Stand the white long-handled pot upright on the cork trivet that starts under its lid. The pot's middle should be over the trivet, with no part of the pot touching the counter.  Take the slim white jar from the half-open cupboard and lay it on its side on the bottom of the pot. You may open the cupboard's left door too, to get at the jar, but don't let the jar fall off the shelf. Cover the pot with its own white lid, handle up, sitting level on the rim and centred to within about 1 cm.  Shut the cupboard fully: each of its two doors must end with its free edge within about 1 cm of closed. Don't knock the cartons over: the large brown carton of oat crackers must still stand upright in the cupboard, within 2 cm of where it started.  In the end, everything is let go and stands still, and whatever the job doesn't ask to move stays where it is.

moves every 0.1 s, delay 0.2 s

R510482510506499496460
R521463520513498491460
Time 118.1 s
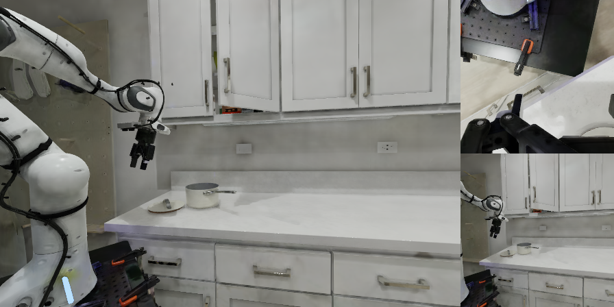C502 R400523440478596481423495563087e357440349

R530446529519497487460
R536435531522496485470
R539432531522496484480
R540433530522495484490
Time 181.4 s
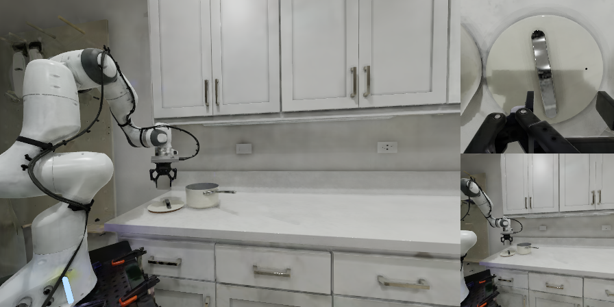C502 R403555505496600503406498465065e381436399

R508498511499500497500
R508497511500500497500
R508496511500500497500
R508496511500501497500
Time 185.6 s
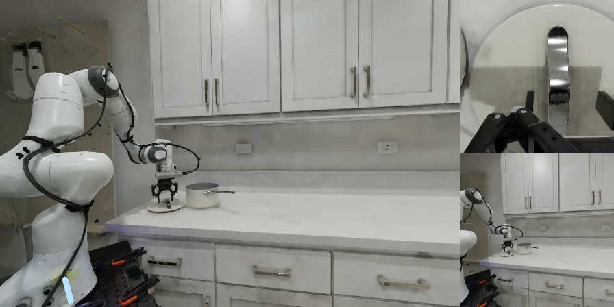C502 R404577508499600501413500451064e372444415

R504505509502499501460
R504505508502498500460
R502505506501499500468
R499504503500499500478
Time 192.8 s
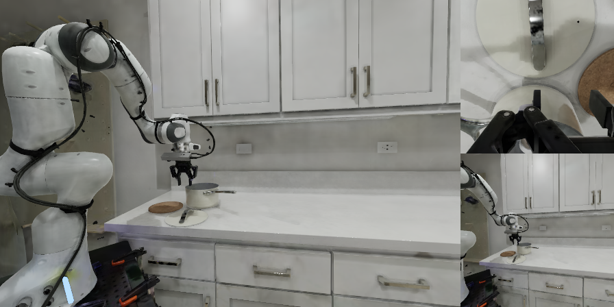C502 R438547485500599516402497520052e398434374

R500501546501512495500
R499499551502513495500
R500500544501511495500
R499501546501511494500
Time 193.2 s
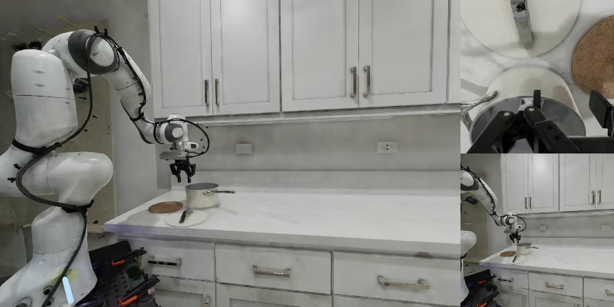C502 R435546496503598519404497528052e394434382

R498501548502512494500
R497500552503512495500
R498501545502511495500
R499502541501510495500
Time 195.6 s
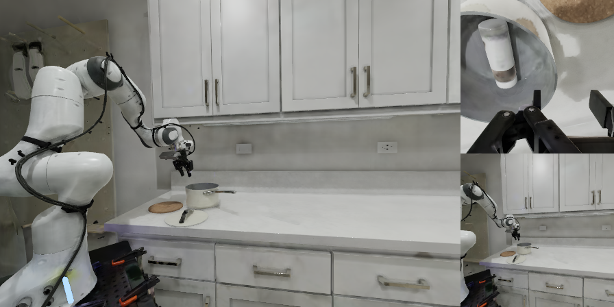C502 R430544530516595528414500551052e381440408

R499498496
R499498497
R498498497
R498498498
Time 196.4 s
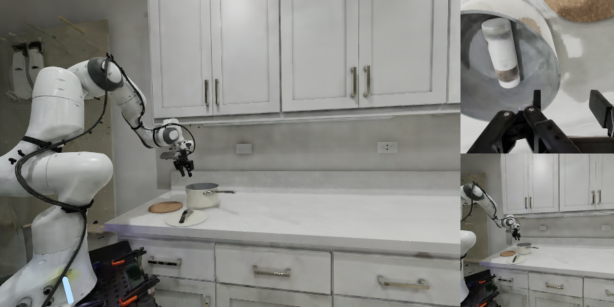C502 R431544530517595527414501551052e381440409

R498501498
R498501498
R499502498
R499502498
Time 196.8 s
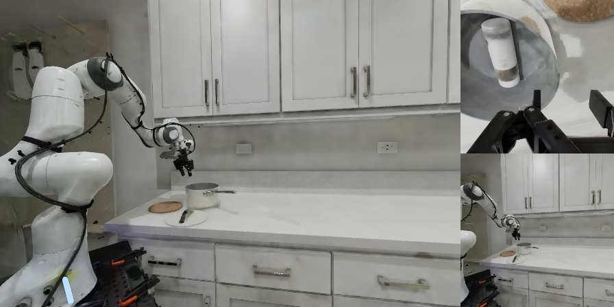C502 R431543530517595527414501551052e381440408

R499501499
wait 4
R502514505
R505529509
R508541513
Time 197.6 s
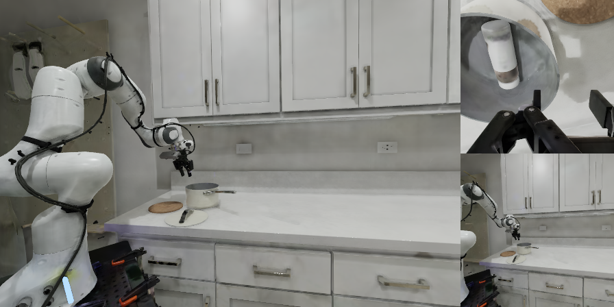C502 R430543529516595527414500551052e381440408

R512550518
R515554521
R516554523
R515543523
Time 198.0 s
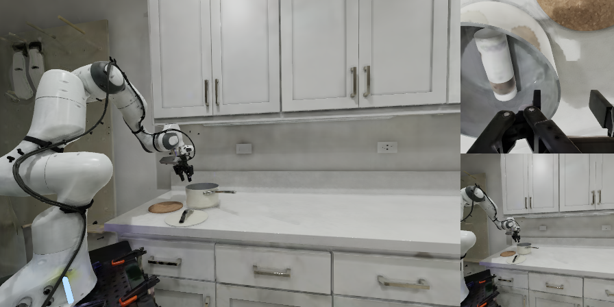C502 R430553530515595526414500551052e380443413

R514532522
R511519519
R509510517503499499500
R508505514503499499460
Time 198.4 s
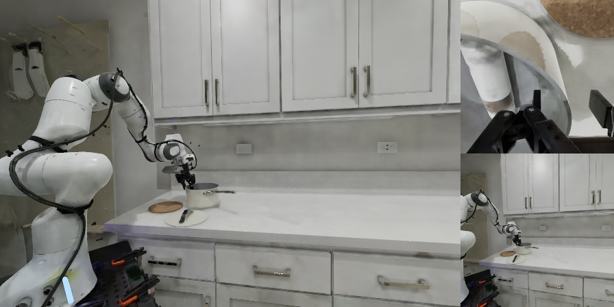C502 R432565532516595525414501551052e379448421

R507503513503499500460
R507503511502499500460
R507504511502499500462
R506504509501500499472
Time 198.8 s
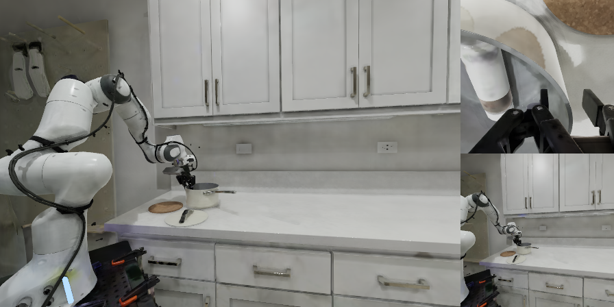C502 R433566533516595526414501551034e380449423

R504504507501500499482
R502503505501500499491
R500502502
R500502501
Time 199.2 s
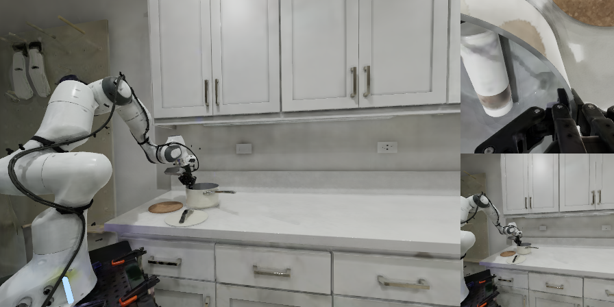C502 R434566536516595527414500550004e380450425

R500502500
R500502500
R500502500
R500502500
R500502500
R500493500496500493496
R500483499492500487496
R491463495491499486496
R483443491494500489496
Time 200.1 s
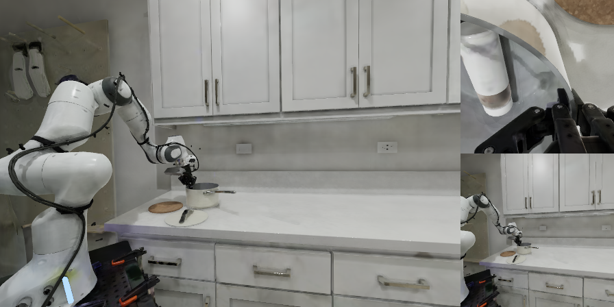C502 R434566536518595527413502550004e378450425

R474441486497495493495
R469445478499490496494
R469453471500487498493e516463442
R467464464500485500493
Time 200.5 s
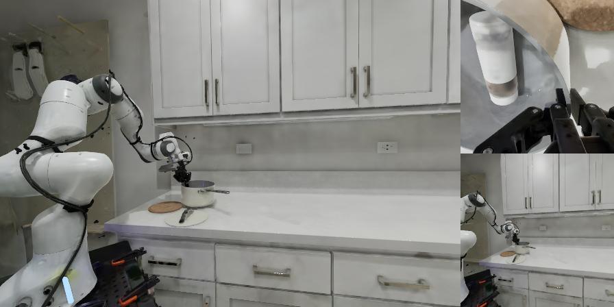C502 R427560536527594522412514546007e372449422

R464472461500483501493
R463476465501483501493
R459478468502480501493
R456479470502478501493
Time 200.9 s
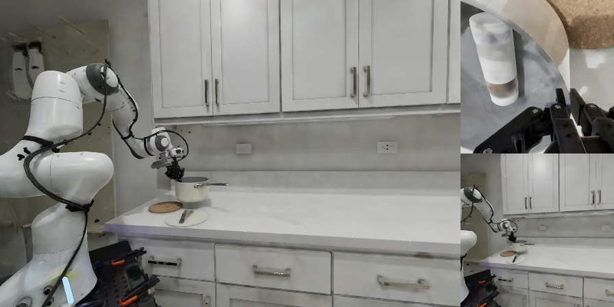C502 R417555529525594524407516533007e374442412

R458479472503478501493
R458479472503478501493
R457479472503477500493
R460479473503478500493
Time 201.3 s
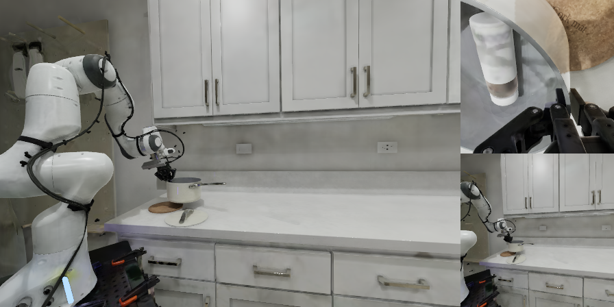C502 R405555522520594527403516517007e377438403

R458483474503478501493
R458487474503478501493
R459490475503479501493
R470488482504484501493
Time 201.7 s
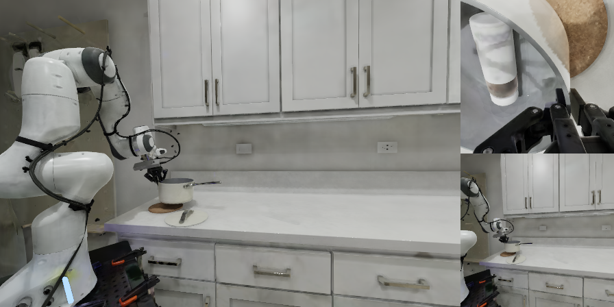C502 R394555515515594529401516498007e381435396

R479493487504489501493
R486497492504492500493
R490500495504493500493
R490500497503494500493
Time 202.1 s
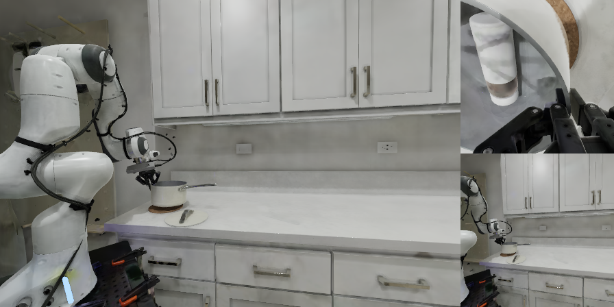C502 R385558510510595531402515487007e383435392

R491499499503495500493
R491497501503495500493
R492496502504495500493
R491498501503496500493
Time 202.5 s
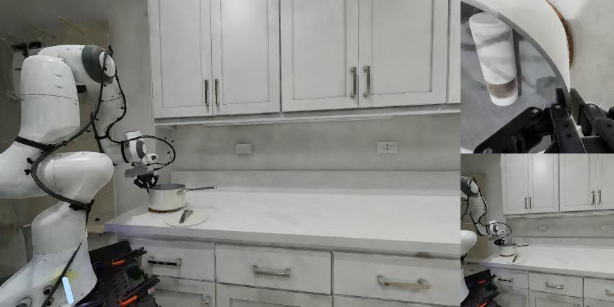C502 R384562507509595531402515485007e382435393

R491500500503496500493
R491500499502496500494
R491499499502497500494
R492499498501497500494
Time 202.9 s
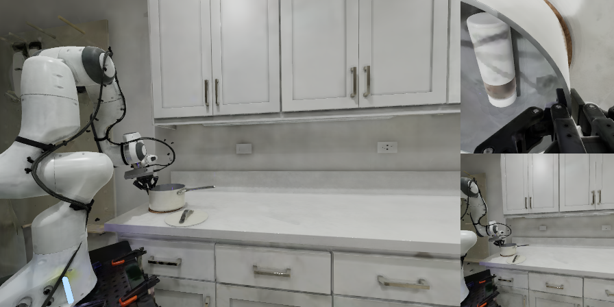C502 R383563508509594533402515484006e381435394

R492499498501497500494
R492499498501497500494
R492499498501497500494
R492499498501497500494
R492499498501497501494
R494498498
R497498497
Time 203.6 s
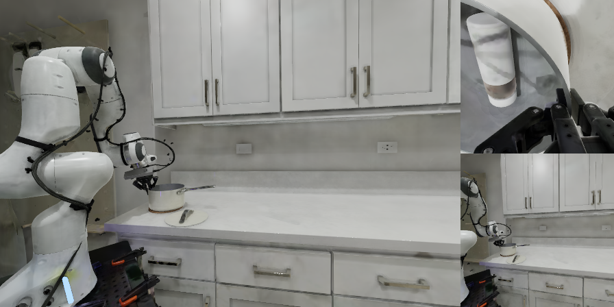C502 R382563508509594533403515482006e380435395

R499498497
R500498497
R501498497
R501498497
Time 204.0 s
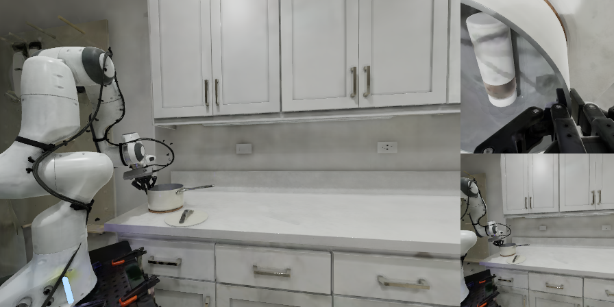C502 R381563508508594534403516481006e380435395

R501498497
R501499498
R501499499
hold
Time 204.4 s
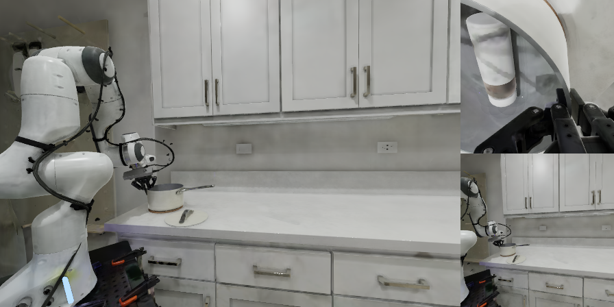C502 R381563508508594534403515480006e381435394

hold
hold
hold
R501499500500501499540
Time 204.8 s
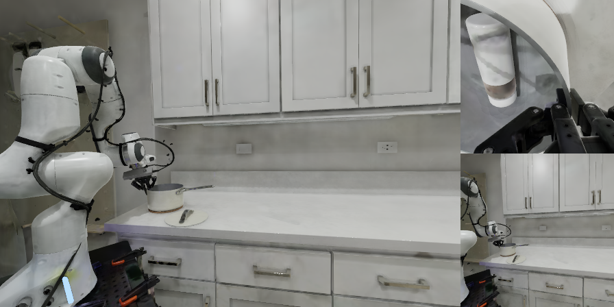C502 R381563507507594534403515481006e381435394

R501499500500500499540
R501499500500500499539
R502503499499500499530
R502506498499500498521
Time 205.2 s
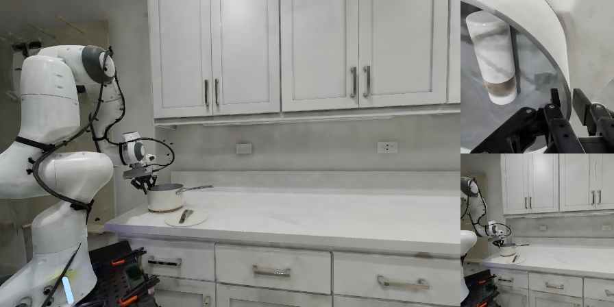C502 R381562508507593535403514481023e381435393

R502507498499500498511
R501507498
R501506498
R501505499
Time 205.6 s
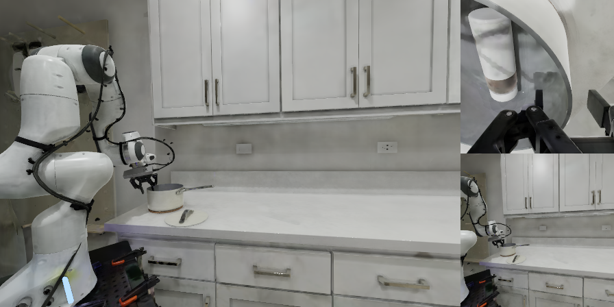C502 R381562508507593535403515480048e382435393

R500503500
hold
hold
R499499502
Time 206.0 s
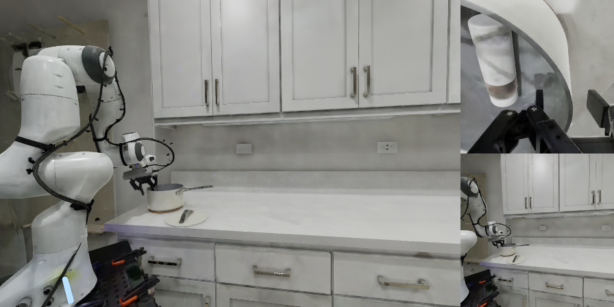C502 R381563507508594534403515481048e381435394

R499498502
R500478495499500505500
R501457488498500510500
R511441481496503513518
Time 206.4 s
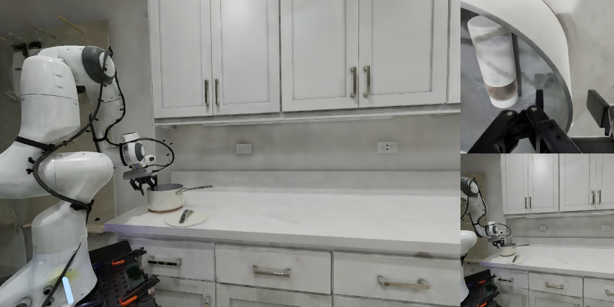C502 R381563507508594534403515481048e382435393

R521432476494505515518
R532443477492507513515
R538458480491509510505
R536474485490509507500
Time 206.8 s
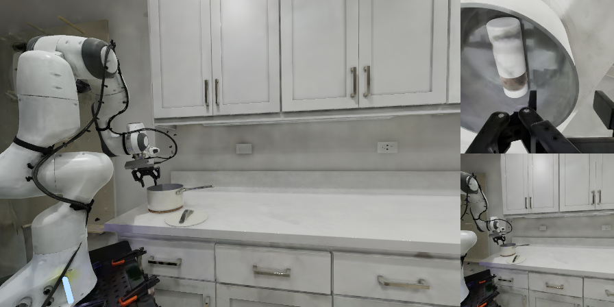C502 R386550505503595530401507488063e390433383

R537483490489509505500
R536486493489509503500
R535487496489509502500
R525491499492506502500
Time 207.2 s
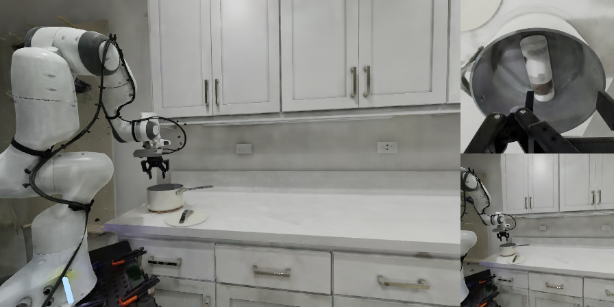C502 R399541500501598521400501500066e397434375

R521493500493505502500
R517494500493505502500
R516494500493504502500
R515494500494504503500
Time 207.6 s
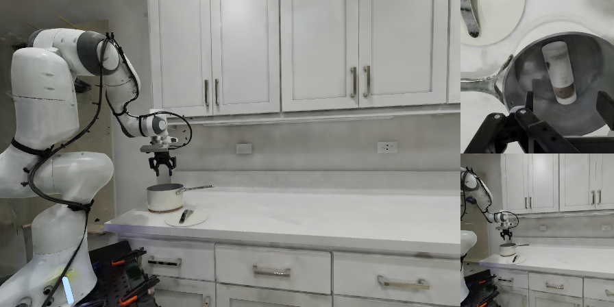C502 R408538499502599514400501509066e396434377

R512495500495503503500
R510496500496502503500
R508496500496502503500
R506496500496501503500
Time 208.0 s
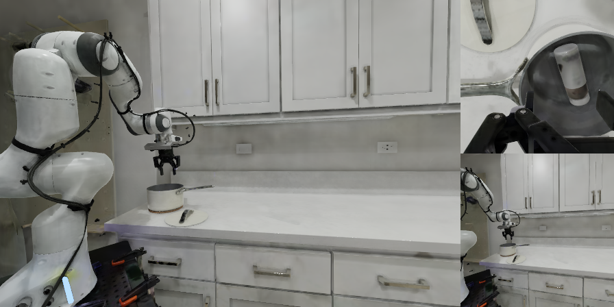C502 R413537499503600509401502514066e395434380

R506496500496501503500
R505496501497501503500
R502497501497500503500
R499498501498499503500
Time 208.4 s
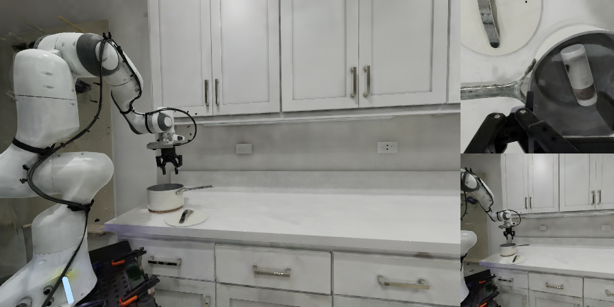C502 R416536498504600507402503517066e394434381

R497498500498499503500
R497498500498498504500
R496498500499498504500
R498498501499498503500
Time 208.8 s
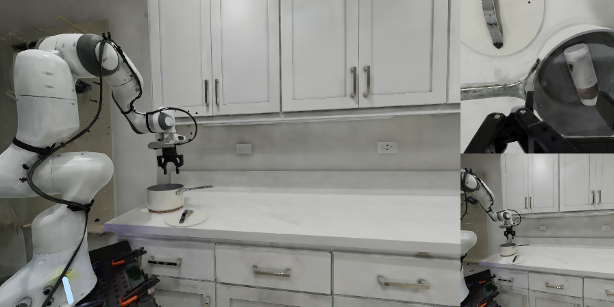C502 R417536499504600505402503519066e393434382

hold
hold
hold
hold
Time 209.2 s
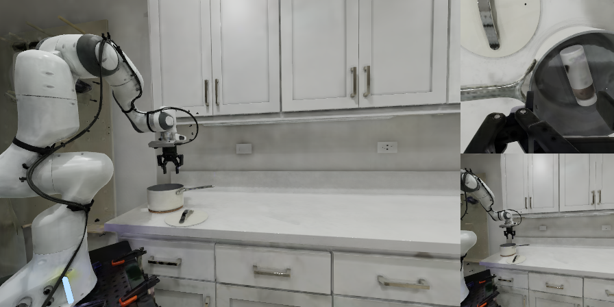C502 R417535499501600504402500518066e393434383

hold
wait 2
R509503488
R518507477500499500500
R526510467
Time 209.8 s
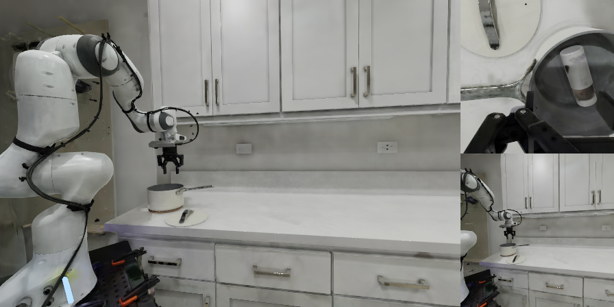C502 R417536499501600504401500517066e393434383

R521509469
R521508466502497500500
R521509465503496500500
R524511462503496500500
